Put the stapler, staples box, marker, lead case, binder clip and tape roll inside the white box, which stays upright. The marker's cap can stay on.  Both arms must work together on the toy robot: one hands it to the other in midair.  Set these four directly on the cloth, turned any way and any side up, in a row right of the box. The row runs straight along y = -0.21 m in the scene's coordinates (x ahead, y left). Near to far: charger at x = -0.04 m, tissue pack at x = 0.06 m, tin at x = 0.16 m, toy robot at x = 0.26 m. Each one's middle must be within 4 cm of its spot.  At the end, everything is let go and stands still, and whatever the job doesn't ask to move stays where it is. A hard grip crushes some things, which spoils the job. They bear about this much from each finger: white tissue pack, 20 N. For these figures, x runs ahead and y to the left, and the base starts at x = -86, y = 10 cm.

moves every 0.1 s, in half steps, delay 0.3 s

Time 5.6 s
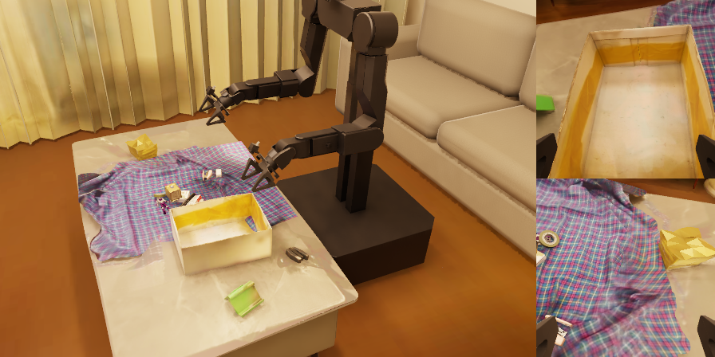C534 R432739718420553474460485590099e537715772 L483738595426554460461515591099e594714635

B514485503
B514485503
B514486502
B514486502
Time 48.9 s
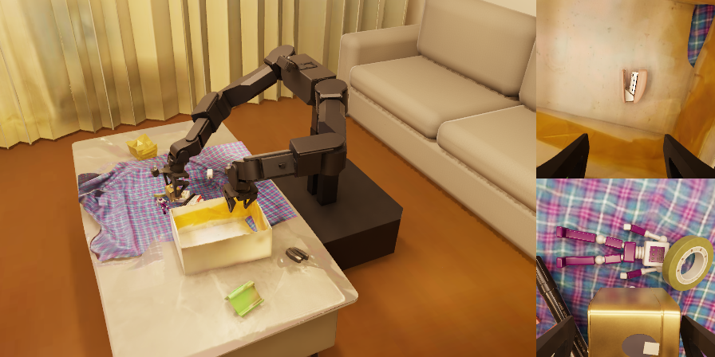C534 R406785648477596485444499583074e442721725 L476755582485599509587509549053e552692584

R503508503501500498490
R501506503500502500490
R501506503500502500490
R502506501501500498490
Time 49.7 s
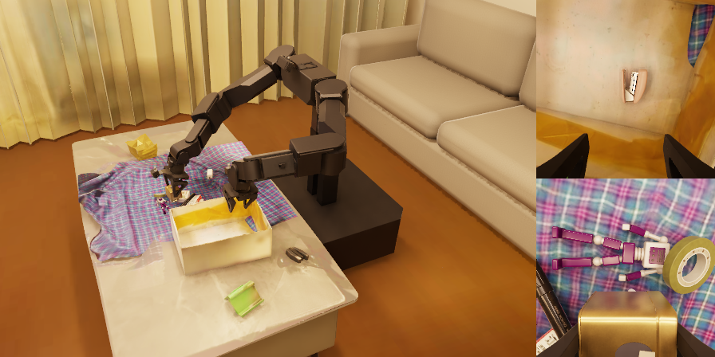C534 R406786648477596485444500583051e442722724 L476755582485599509587509549053e552692584

R500492500500500500495
R500482500500500500505
R497464501
R494450499
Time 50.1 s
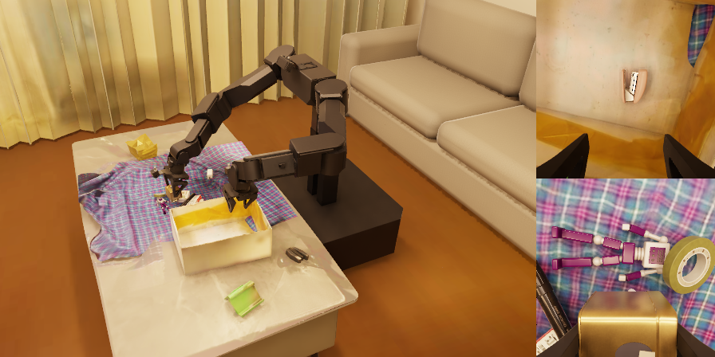C534 R406787648477596485444500583051e442721724 L476755582485599509587509549053e552692584

R487448499
R480460504
R482480511
R482488511
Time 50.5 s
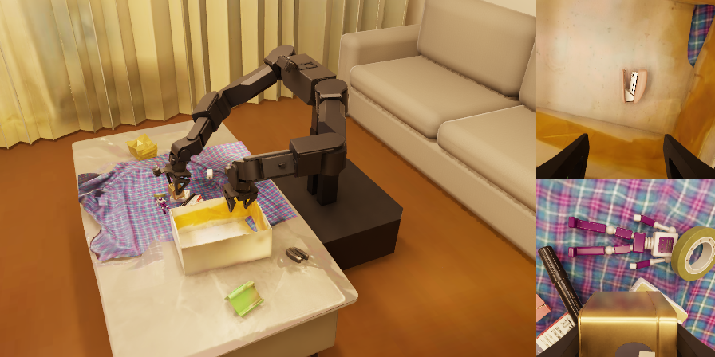C534 R409782647479597485443500582051e442720724 L476755582485599509587509549053e552692584

R482490510
R482490510
R482490510
R482490510
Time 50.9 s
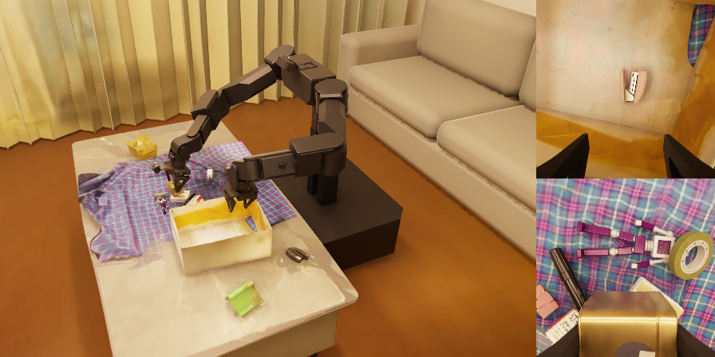C534 R409780647479597485443500582051e441718725 L476755582485599509587509549053e552692584

R485492509
R491496505
hold
hold
hold
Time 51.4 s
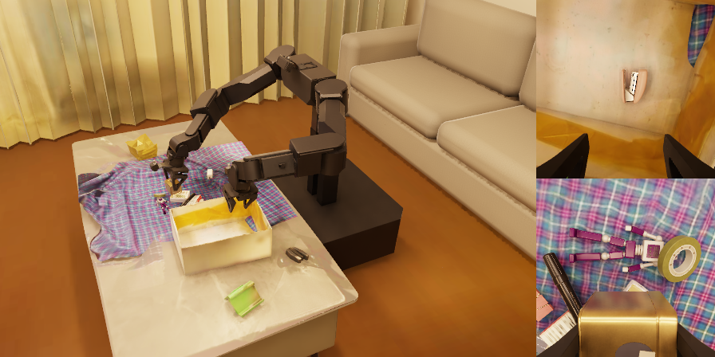C534 R407779648478596485444500583051e440717726 L476755582485599509587509549053e552692584

R497486505
R496472509
R475484544
R459506576
R447542610
R449566615
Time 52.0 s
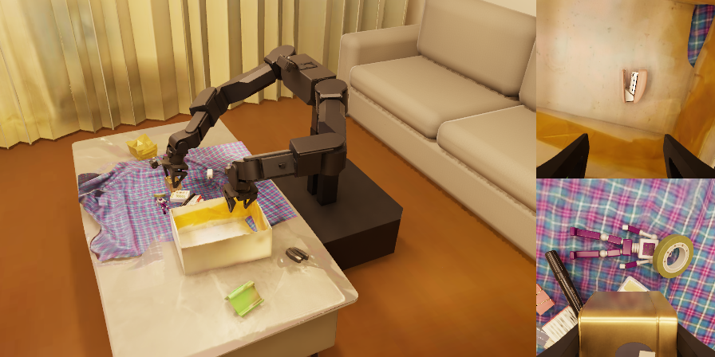C534 R406775649478596485443500582051e439716729 L476755582485599509587509549053e552692584

R470572594
R482558569
R496544529
R502544510
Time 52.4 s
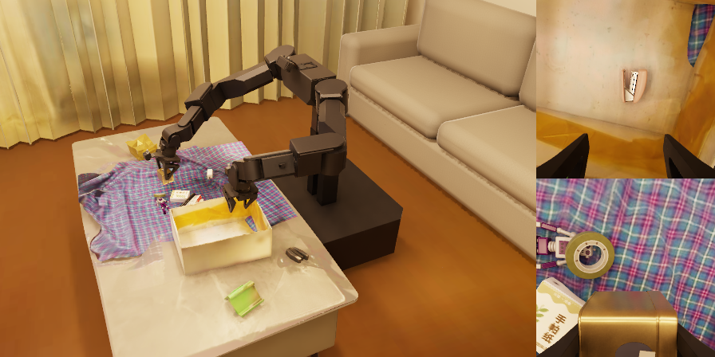C534 R395781670476596486444498583051e433719745 L476755582485599509587509549053e552692584

R508542501
R508538501
R508524497
R509516495
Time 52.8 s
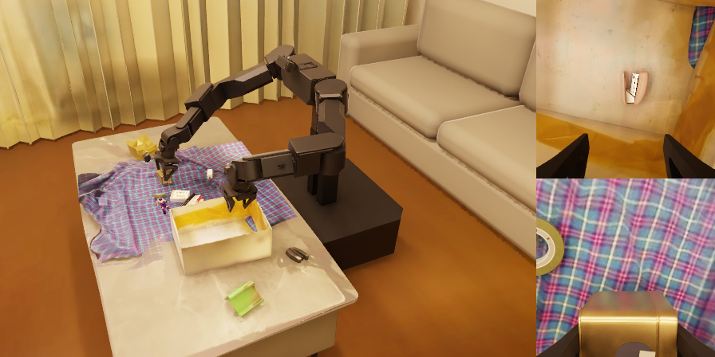C534 R392788677476596485444498583051e433722752 L475755582485599509587509548053e551692584

R510514493498500495518
R510514493498500495518
R509512495499500497512
R510508493
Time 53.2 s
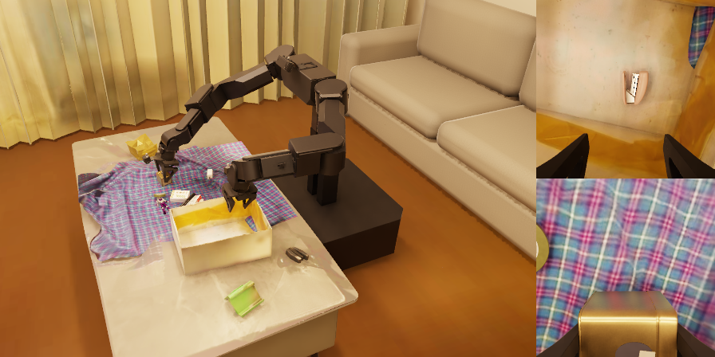C534 R391790678476596486444498583054e433724752 L475755582485599509587509548053e551692584

R508504493
R505502494
R502502496
hold
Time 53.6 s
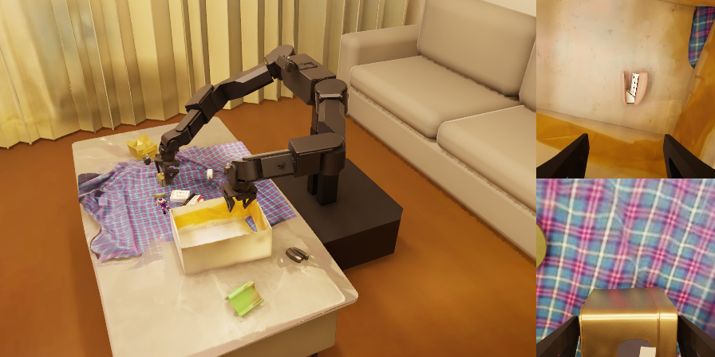C534 R392791678477596485444499583068e434724752 L475755582485599509587509548053e551692584

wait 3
R500486500
R500472500
R498430499
R492392499498502504500
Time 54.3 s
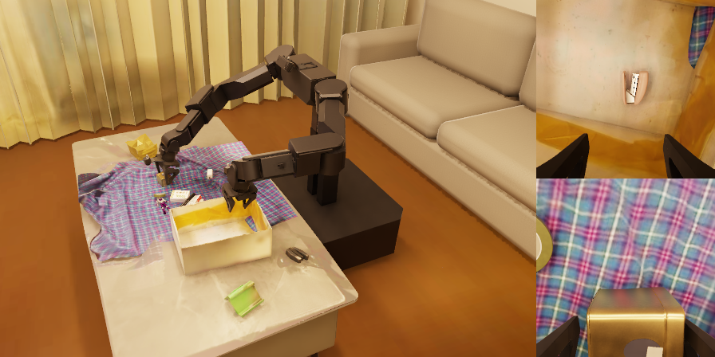C534 R393791678478596485444500583068e434724752 L475755582485599509587509548053e551692584

R500390480493516501500
R512416473491530496500
R545474444490544489509
R575506407485554484509
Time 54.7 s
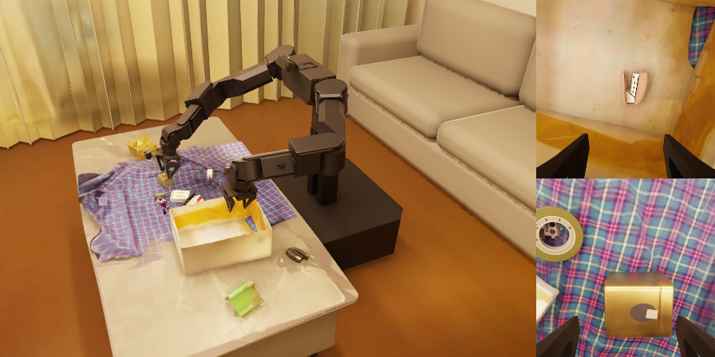C534 R395779675479597486447501585068e433720750 L475755582485599509587509548053e551692584

R584526398484550482510
R570538424488550479506
R528548462493536486500
R506558478497518492500
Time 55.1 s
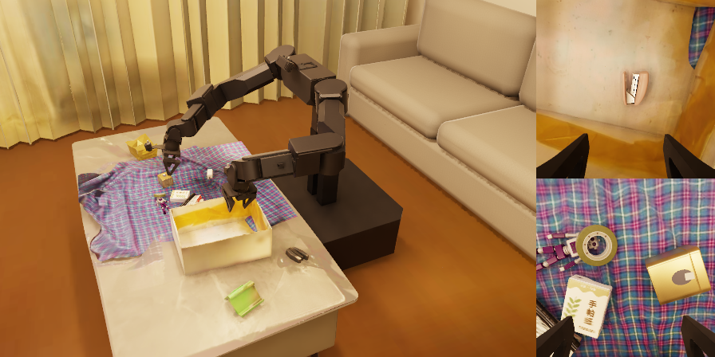C534 R404773664481597484481512597077e435720740 L475755583485599509587509548053e551692585

R496552498502510496500
R495540506503506497500
R491514505
R495504502
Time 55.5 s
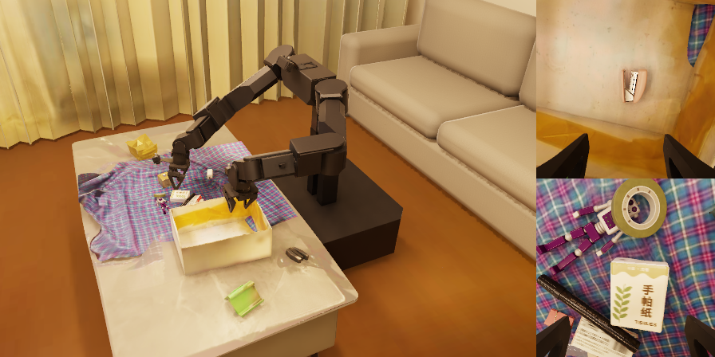C534 R411782653486597482501518598081e443728727 L476755582485599509587509549053e552692584

R496500500
R496500500
R496500500
R496500500
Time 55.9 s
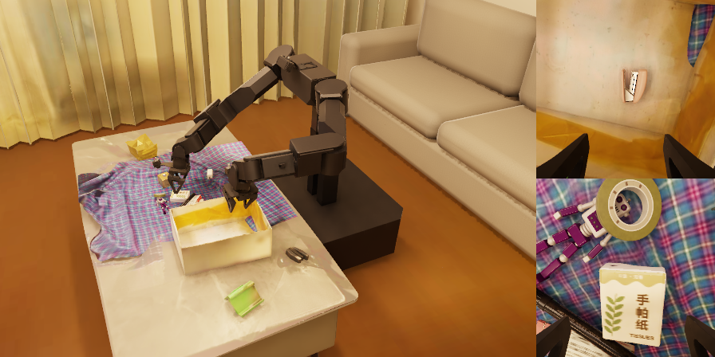C534 R411785654487598483503517598081e444730726 L476755582485599509587509549053e552692584

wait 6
R500512500
R500526500
R503542497
R505554498
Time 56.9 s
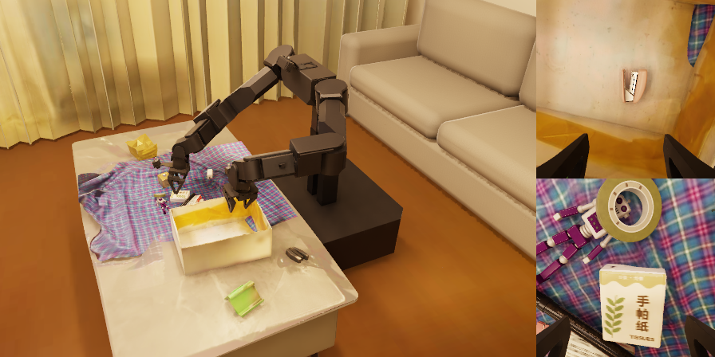C534 R411785654486598483503517598081e445730726 L476755582485599509587509549053e552692584

R505544503
R503528503
R498516504501502498495
R502514501501502498495
